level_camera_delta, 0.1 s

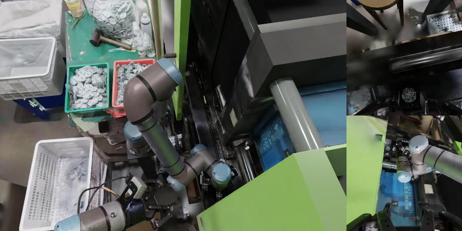R -6 760 100, 78 50 37, -43 0 90, 52. L 229 1254 203, 13 99 -2, 6 1 100, 42. Camera 1318, 0 90 43, 100 0 0

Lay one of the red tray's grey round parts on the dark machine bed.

R500500500500500500499 L489439525500500500499
